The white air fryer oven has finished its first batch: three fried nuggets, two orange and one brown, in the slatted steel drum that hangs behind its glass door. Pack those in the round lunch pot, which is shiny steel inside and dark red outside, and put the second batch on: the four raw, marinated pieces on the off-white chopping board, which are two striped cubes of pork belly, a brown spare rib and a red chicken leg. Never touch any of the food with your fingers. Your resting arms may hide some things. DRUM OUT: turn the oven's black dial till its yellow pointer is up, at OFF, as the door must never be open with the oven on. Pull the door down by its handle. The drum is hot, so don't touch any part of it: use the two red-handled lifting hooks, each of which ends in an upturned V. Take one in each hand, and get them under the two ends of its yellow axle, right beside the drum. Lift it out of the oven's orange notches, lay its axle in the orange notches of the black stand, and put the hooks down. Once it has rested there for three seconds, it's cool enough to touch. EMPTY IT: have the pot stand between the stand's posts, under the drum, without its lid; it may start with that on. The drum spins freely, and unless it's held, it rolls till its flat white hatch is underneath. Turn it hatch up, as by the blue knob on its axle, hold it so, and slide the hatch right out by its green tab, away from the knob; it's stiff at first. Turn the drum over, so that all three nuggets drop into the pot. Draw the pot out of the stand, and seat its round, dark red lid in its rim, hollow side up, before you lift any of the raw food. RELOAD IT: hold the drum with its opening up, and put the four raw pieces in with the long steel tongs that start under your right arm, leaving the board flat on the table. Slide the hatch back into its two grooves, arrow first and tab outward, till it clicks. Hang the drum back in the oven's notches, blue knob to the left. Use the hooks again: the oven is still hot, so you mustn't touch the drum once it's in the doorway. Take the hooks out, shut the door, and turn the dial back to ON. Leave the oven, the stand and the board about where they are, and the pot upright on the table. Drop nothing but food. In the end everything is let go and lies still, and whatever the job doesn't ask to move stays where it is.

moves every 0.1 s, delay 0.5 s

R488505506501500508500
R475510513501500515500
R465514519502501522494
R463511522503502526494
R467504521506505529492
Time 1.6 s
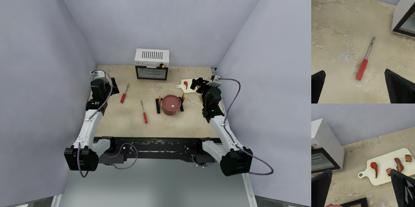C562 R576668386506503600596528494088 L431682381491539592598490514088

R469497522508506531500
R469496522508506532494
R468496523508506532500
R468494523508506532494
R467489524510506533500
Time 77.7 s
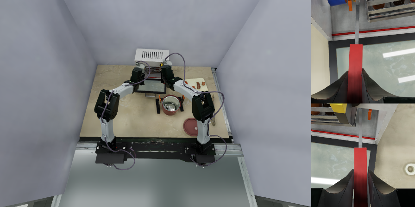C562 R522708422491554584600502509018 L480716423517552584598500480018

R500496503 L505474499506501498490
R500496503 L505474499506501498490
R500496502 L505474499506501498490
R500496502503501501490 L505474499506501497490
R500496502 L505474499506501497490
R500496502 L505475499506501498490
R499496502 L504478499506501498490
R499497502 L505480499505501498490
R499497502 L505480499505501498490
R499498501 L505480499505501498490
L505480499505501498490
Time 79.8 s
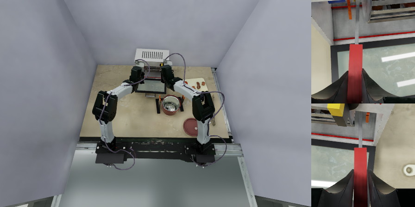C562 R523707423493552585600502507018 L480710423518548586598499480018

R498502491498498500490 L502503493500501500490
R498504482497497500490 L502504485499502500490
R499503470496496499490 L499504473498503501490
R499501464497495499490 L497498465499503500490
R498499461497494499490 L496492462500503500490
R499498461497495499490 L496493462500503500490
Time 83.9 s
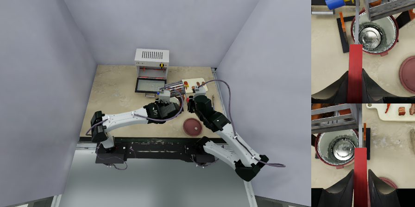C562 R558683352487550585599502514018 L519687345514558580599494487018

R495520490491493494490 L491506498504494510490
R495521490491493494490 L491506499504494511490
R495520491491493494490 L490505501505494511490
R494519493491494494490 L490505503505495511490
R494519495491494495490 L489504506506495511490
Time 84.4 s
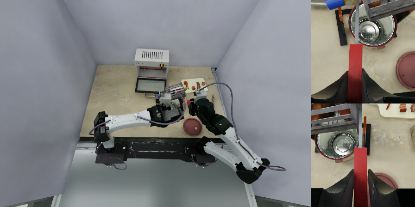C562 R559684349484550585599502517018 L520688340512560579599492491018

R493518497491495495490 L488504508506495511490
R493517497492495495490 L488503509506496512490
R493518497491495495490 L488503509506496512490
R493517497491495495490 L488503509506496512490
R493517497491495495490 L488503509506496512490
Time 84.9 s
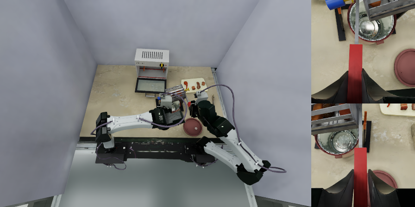C562 R560685346483551585598502519018 L521689337511561579599491493018

R493517497492495495490 L488503509506496512490
R494517497492495495490 L488503509506496512490
R494517497492495495490 L488503509506496512490
R493518497491495495490 L488503508506496511490
R493518498491495495490 L487502507505497509490
R494518498491495495490 L487499505504498507490
R494517498492496495490 L487497504504498506490
R495516498492496495490 L488498504503498506490
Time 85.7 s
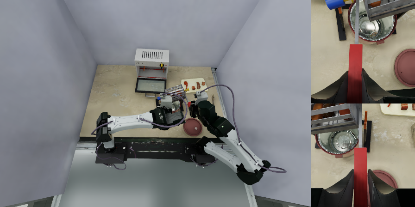C562 R560685346483551584598502519018 L521689337510560579600493493018

R495517498492496495490 L488498504503498505490
R495517498492496495490 L488498504503498505490
R495517498492496495490 L488498504503498505490
R495517498492496494490 L488498504503498505490
R495517498492496494490 L488498504503498506490
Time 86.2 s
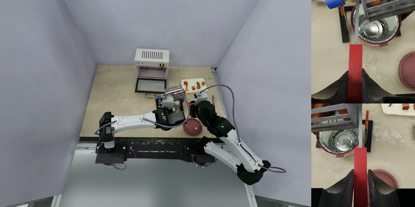C562 R560685346482551584598502520018 L521690338506559580600497495018

R496515497493496495490 L489498504503498505490
R496515498493497495490 L490498504503498505490
R497514498493497495490 L491498503502499504490
R497514498493497495490 L491499503502499504490
R497514498493497495490 L492499503502499504490
R497513498494497496490 L492499503502499504490
R497513498494497496490 L492499503502499504490
R497513498494497496490 L492499503502499504490
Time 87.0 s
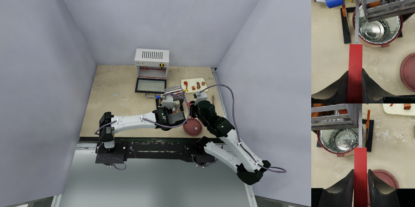C562 R559685346481551584598502521018 L520690338505558581600498495018

R497513498494497496490 L492499503502499504490
R498513498494498496490 L493499503502499504490
R498512498494498496490 L494499502501499503490
R500509498495499496490 L496500501
R501506499497499497490 L497500501
R501503499 L498500501
R501502500 L498500501
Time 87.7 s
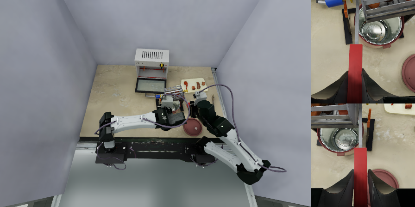C562 R559686346480553583597502522018 L519690339504558582600499496018

R501502500
R501502500
R501502500
R501502500
R501502500
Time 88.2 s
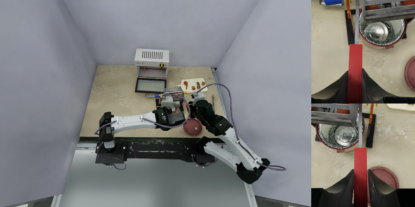C562 R558688345480556580597500524018 L518690339503557582600501496018

R502502500
hold
hold
hold
hold
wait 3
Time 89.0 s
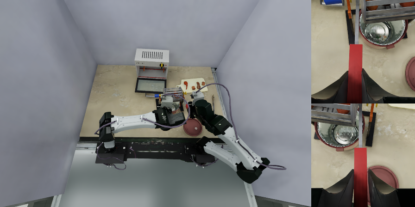C562 R558689345480557580597499524018 L518690339503557582600502496018

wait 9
R500498500
R500505500499501500490 L500506501
R501512501 L499513501498500500490
R502518501498501499490 L500518501
R502524501497501499490 L500524500496500500490
R501526501497501499490 L499527500496500500490
R499524502 L498527500496500501490
R499521503 L498527499496500501490
R499520503 L498526498496501501490
R501522502 L498528498496501500490
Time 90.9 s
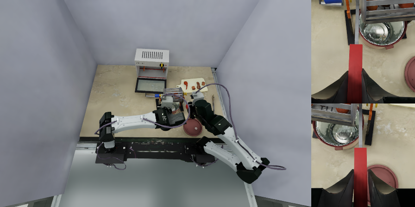C562 R559691345481559579597499524018 L519691339503557582600501496018

R502523501 L498528498497501500490
R503523501 L498526498497501500490
R503522500 L498522498497501499490
R503523499 L497521498496501500490
R502524498497500499490 L497521497496501500490
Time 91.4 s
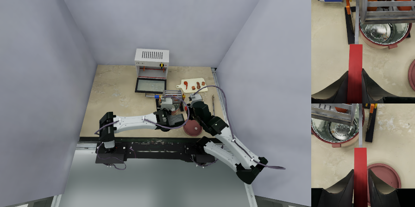C562 R558697345481560578597499524018 L518696339502557582600501497018

R502525497497500499490 L496520497496501500490
R502524497497499498490 L496521497496501501490
R502521497497499498490 L496519496495501501490
R502518497496499498490 L496516496495501501490
R502516497496500498490 L496516496495501501490
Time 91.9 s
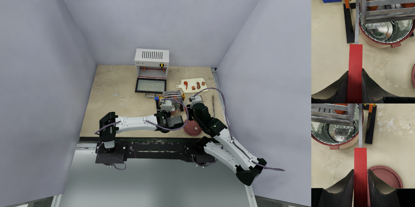C562 R559700346481558579597500523018 L518702340502557582600501497018

R501516496496500498490 L496516496495501501490
R501516496496500498490 L496516496495501501490
R501516496496500498490 L496516496495501501490
R502516496496500498490 L496516496495501501490
R502516496496500498490 L496516496495501501490
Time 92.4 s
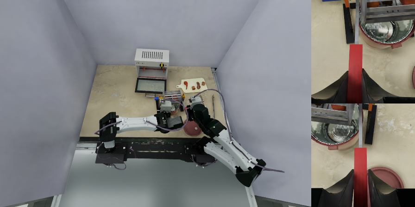C562 R559702346481557580597500523018 L518703340502556583600500497018

R502516496496500498490 L496514495495502501490
R502516496496500498490 L497509495495502501490
R502516496496500498490 L499506494495502500490
R501515496496500498490 L500503494495502500490
R501514496497500499490 L500502494495502500490
R501513496497500499490 L500503494496502500490
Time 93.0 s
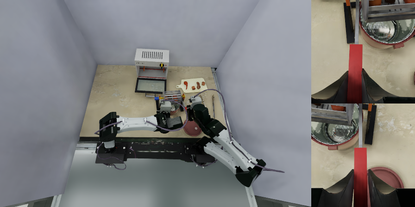C562 R559702346481557580597500523018 L518705340502556583600501498018

R502513497497500499490 L500503494496502500490
R501512497497500499490 L500502494496502500490
R501512497497500499490 L499503494496502501490
R501512497497500499490 L499503494496502501490
R501512497497500499490 L499503494496502501490
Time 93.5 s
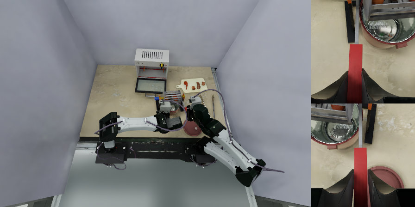C562 R559703346481558580597500523018 L517706340501556583600501498018

R501512497497500499490 L499503494496502501490
R501512497497500498490 L499503494496502501490
R501512496497500498490 L499502495496502501490
R501510497497500499490 L499502495496502501490
R502509497 L498501496
R502509498 L498500497
R501509497 L497499498
R501509497 L497498499
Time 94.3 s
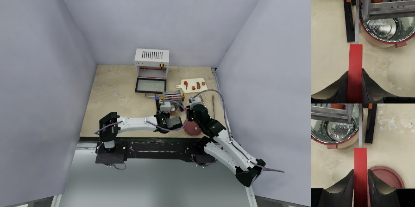C562 R559704346481558579597500524018 L518707340502557582600501497018

R501509497 L497498499
R503506487495500498490 L499495488497500501490
R504502478493500498490 L500492477495500501490
R507499469491500497490 L502488468493500500490
R509494465490501496490 L507485463492500499490
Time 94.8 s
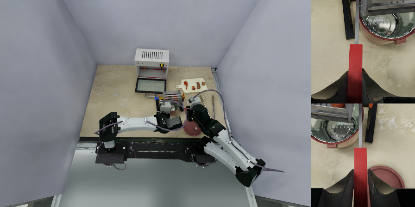C562 R559704346481558579597500524018 L518707339503559580600500496018

R513485467491503496490 L505481465491500499490
R515481469490503496490 L500480468491499501490
R517474472490504497490 L496474472492499502490
R518469474491504496490 L494468473493499502490
R527485486494505496490 L479477479495499503490
R537504497497505496490 L464489484497500503490
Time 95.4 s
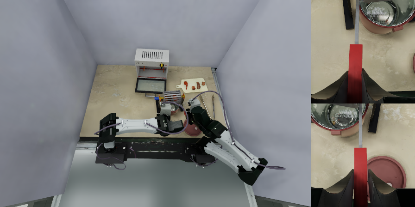C562 R559703339479563575596500527018 L518704332503563577600500495018

R544521504499506496490 L452499487499500504490
R533530511500501496490 L445499491500501502490
R513532518502494497490 L449496495502501500490
R500530526504491499490 L452499498
R496526532507493500490 L459504508504501500490
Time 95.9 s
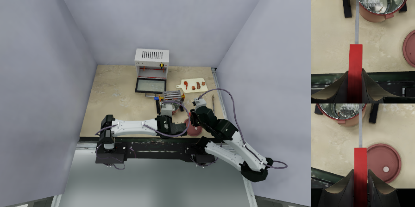C562 R563692332480567572597502525018 L518694323505568573600498495018

R495522537509495501490 L463507517505502500490
R496521540509498502490 L466508524506502500490
R498522541509500502490 L470508533506502499490
R499522542510501502490 L476508537507503499490
R499519542511502502490 L481509538507505499490
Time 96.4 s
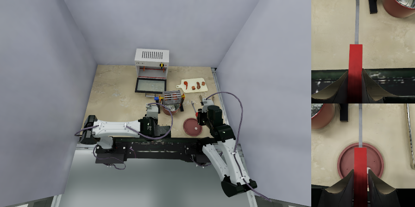C562 R576703337491567574599499513018 L497694321503569573600501495018

R499518543512502502490 L484510538507506500490
R500516544513503502490 L487511537506507499490
R502515543513504502490 L489511536506508499490
R502515540513504502490 L490510536505509498490
R503514536513504502490 L492509537505510498490
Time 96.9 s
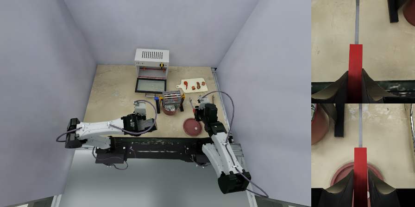C562 R577714350491562578599498513018 L482700331503566575600501496018

R503516532512504502490 L494507538506510497490
R503512525512504502490 L495507539507511497490
R502511519510503502490 L495507540507511496490
R502510513509503502490 L495505541508511495490
R502510509508502502490 L496503542509511495490
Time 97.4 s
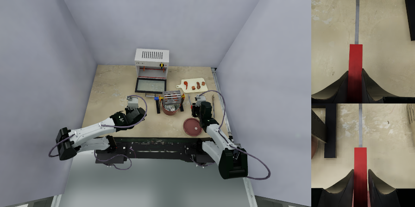C562 R577726363493558581599498510018 L470707344501563578600503496018

R502510506506502502490 L497502543509512495490
R501510504505502502490 L497503544509512495490
R500506504504502501490 L496504546509512496490
R500507501503502501490 L495503546510512496490
R501507499 L495501547511513496490
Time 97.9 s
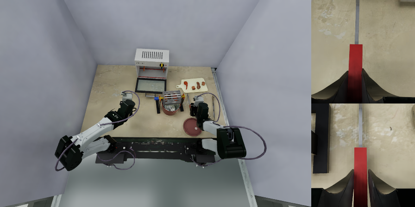C562 R578735369494553584600498509018 L459714357502562578600504495018

R502506497 L494500547513512496490
R502505496 L493499548513512496490
R502504495 L493498548514512496490
R502504495 L493500548514512496490
R502504496 L492499550515511496490
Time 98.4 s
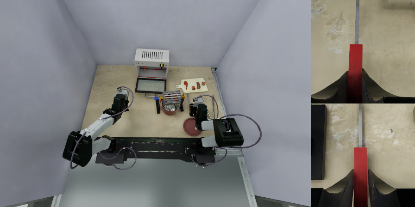C562 R578738371494549587600498508018 L450721369505561579600503491018

R502504496 L494496549515511497490
R502504496 L500495543515510497490
R502504496 L506491538516509498490
R501504495 L509495530514508498490
R501505495 L509492524512507498490
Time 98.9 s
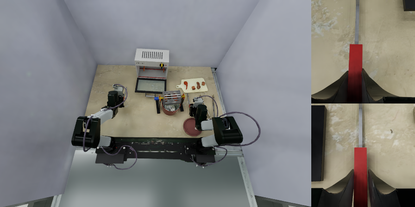C562 R578739371495548587600498507018 L441731381509560579599502488018

R501504496 L508494519510506498490
R502504496 L508497515508505498490
R501504496 L507499513508505498490
R501504496 L507501511507505498490
R501504496 L507502508506505498490
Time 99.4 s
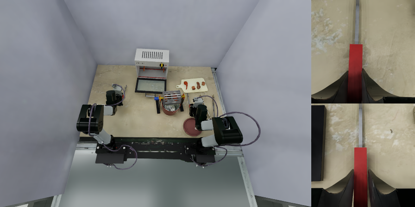C562 R578739371495548588600498507018 L438737389513556582599501484018

R501504496 L507501506505505498490
R501504496 L507503505504504498490
R501504496 L507505504503504498490
R501504496 L507505503503504498490
R501504496 L507504502502504498490
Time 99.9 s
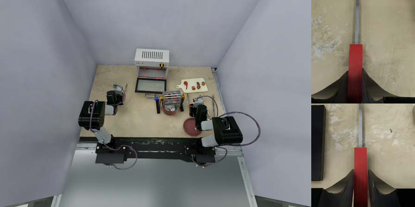C562 R578739371495548588600498507018 L438739392514552584599502483018

R501504496 L507504500501504498490
R501504496 L507503500501504498490
R501504496 L507503500501504498490
R501504496 L507503500501504498490
R501504496 L507503500501504498490
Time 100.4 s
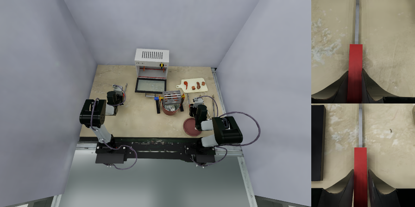C562 R578739371495548588600498507018 L438740393514549586598502483018

R501504496 L507503500501504498490
R501504496 L507503500500504498490
R501504496 L506502500500504498490
R501504496 L506502500500504498490
R501504497 L506502500500504498490
R501503497 L506502499500504499490
R501503498 L506502500500504499490
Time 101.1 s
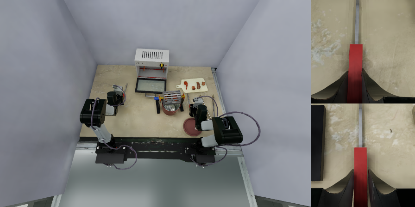C562 R578739371495548588600498507018 L438740394514549586598502483018

R501503497 L506502500500504499490
R501503497 L506502500500504499490
R501503497 L506502500500504499490
R501503497 L506502500500504498490
R501503498 L506502500500504498490
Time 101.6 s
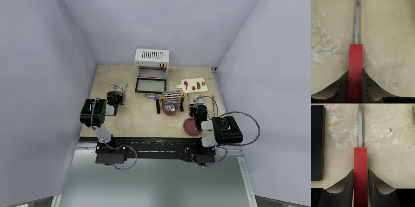C562 R578739371495548588600499506018 L438740394515549586598502482018

R500503498 L506502500500504498490
R500503498 L506502500500504499490
R500503498 L506502500500504499490
R501503498 L506502500500503499490
R501503498 L505502499
R501503498 L505502499
R501503498 L505502499
R500503498498500500526 L505502499500503499527
R500503498498500500526 L505502499500503499527
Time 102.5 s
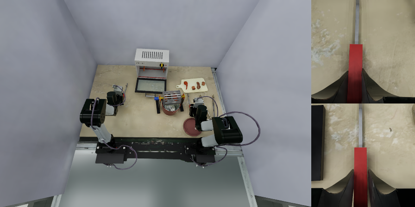C562 R578739370495548588600499506018 L438740394515548586598502481018

R500503498498500500525 L505501500500502499525
R500503498 L503500500
R500503498 L502500501
R500503498 L502499501
R500503498 L502499501
R500491498 L502487501
R499479498 L502474500
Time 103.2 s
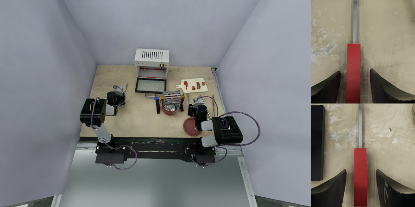C562 R578739370495548588600499506043 L439741393517549586598501480044

R498467498 L505462500502502500500
R497462501499499500500 L508450502505504501500
R493465496495499500500 L513454502509507503500
R487470489490498499500 L516463501511510505500
R485474486489498499500 L518472500511511506500
R485472484489499499500 L519477497512512507500
R487473482488500499500 L519477495514512507500
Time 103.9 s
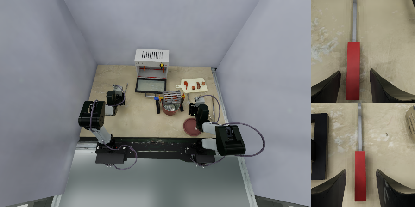C562 R578731371496545589600499505044 L439737392517550585598501480044

R487473482488501498500 L518474497516512507500
R486468483489501498500 L519470499518513507500
R487467482490501498500 L519467500519513507500
R489468482490502498500 L520467499519513507500
R488466482491502498500 L520467498519513507500
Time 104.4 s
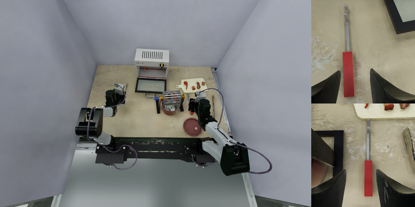C562 R573716370493546589600500508044 L443728391523543587595508471044

R487465483491502498500 L521467498520513507500
R487467485491502498500 L519468498519513506500
R483471490489502497500 L520468497519513506500
R479475494488502497500 L520467497520513506500
R477478497488501497500 L520468496519513506500
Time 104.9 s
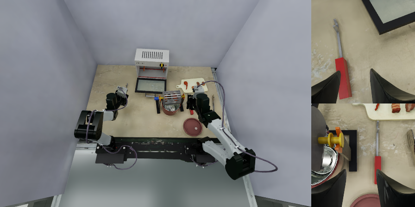C562 R566701366492552585600500510044 L448724388532533589589520460044

R474481501489501497500 L521468496519513506500
R473483503489502496500 L520468495519513507500
R472484506489501497500 L520468495519513506500
R478497514491502497500 L522467492521515507500
R486510520492502497500 L524466491522516508500
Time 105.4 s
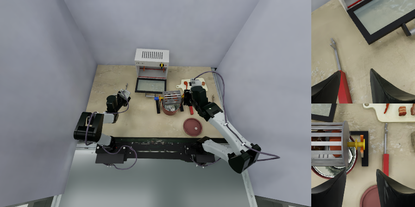C562 R556687365491559581599501511044 L453718387543522588581533452044

R495512513494502497500 L527465489524517509500
R498506507497501498500 L528464489524518510500
R500495502 L528464488525518510500
R501490501 L527465488525518510500
R501490501 L527465487525518510500
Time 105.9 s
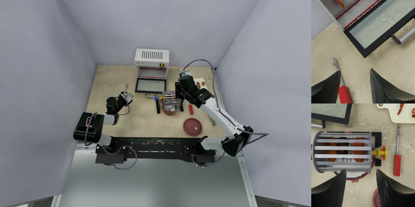C562 R544682370491567574599501512044 L459712385554512583571547448044

R501490501 L527466486524519510500
R501490501 L527466487524519510500
R501490501 L528465487524519510500
R501491500 L528461489525519509500
R501494499 L529458490526519509500
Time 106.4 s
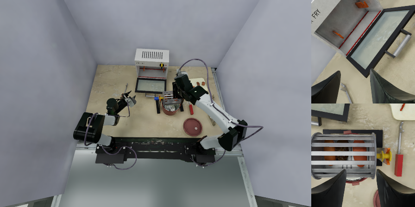C562 R542687372494571570599498511044 L467704383569500572554566448044

R501498498 L528461490526518509500
R502500497 L527466489526518509500
R502500497 L527477488524518510500
R502500497 L526485489523518510500
R502500497 L527501490522518510500
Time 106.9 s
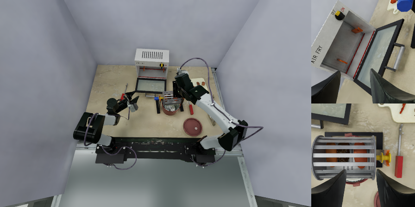C562 R542685373493570571599499511044 L475698378583496555534582455044

R502500497 L527515490521518510500
R502500497 L525525491520517509500
R502500497 L522521492521515507500
R502500498 L518514494520513505500
R501499498 L514505496518510503500
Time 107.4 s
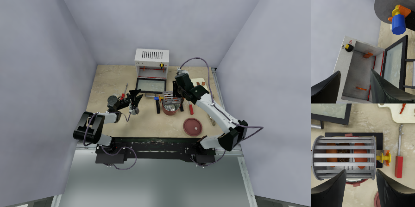C562 R542685373493570571599499511044 L484690375594493535517595474044

L516498498515507501500
L518495500511505500500
L519495502508504500500
L517495504506502500500
L514496507505500500500
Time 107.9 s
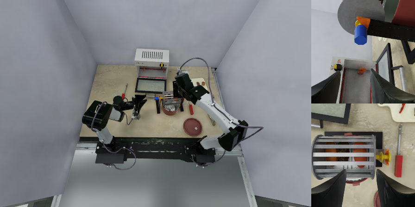C562 R542685373493570571599499511044 L491703371599500517503599487044

L513498507503500500500
L512500508
L512499509502499500500
L510498509
L507496509502498500500
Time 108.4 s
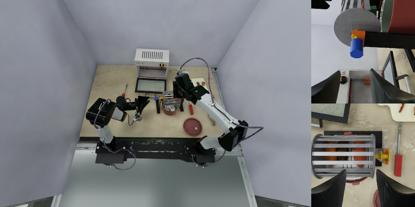C562 R543685372493570571599499511044 L496704369600499509501600497044

L504496509502498500500
L504497509
L504497508
L504497508
L503498508
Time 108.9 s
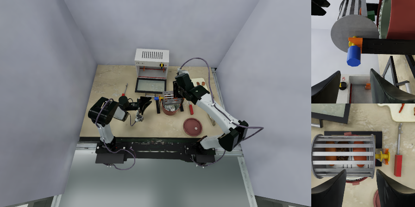C562 R543685372493570571599499511044 L499705369600500507500600499044

L503498508
L504498508499498500505
L504498508499498500505
L503498508
L503498508
